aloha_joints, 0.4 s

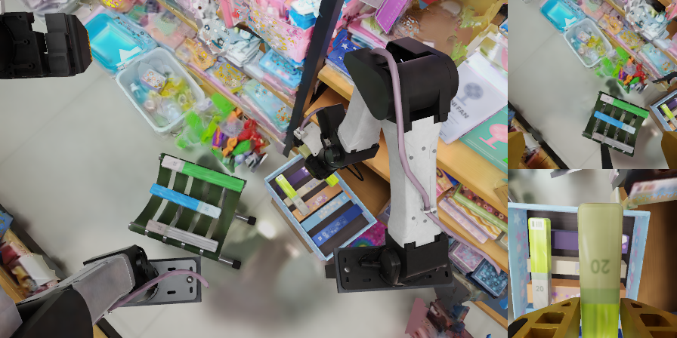R joints 13 139 38 23 -4 -24, 269 -155 -191, 19 11 -98, 60 -80 2, 24. L joints 14 76 99 -83 7 12, 275 277 326, 52 1 -85, 0 -100 -1, 93. Camera -2 27 704, 28 -2 -96, -6 -100 0
[0.238, 1.324, 1.726, -1.443, 0.119, 0.211, 0.99, 0.228, 2.430, 0.657, 0.408, -0.063, -0.415, 0.26]

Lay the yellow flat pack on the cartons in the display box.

[0.238, 1.324, 1.726, -1.443, 0.119, 0.211, 1.00, 0.123, 2.606, 0.710, 0.509, -0.090, -0.483, 0.21]
